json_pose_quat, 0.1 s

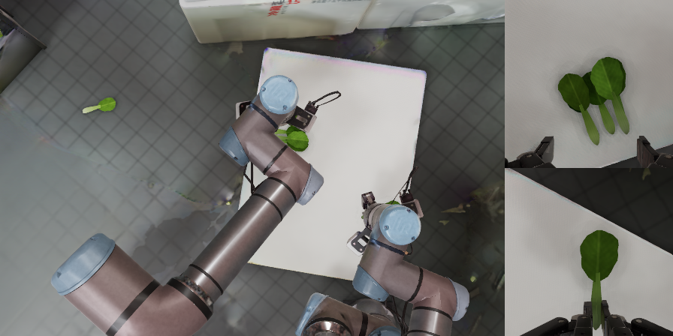R 310 -262 104, 0 0 -100, -95 -32 0, 12. L 563 -20 120, -1 0 -100, -89 45 1, 88. Camera 381 -3 1340, 4 4 -100, 2 -100 -4
{"right": {"position": [0.310, -0.262, 0.104], "rotation": [0.000, 0.814, -0.581, -0.003], "gripper": 0.012}, "left": {"position": [0.563, -0.020, 0.120], "rotation": [0.002, 0.523, -0.852, -0.003], "gripper": 0.088}}

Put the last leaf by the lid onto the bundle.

{"right": {"position": [0.311, -0.262, 0.104], "rotation": [-0.002, 0.812, -0.583, -0.001], "gripper": 0.000}, "left": {"position": [0.563, -0.020, 0.122], "rotation": [0.002, 0.523, -0.853, -0.003]}}
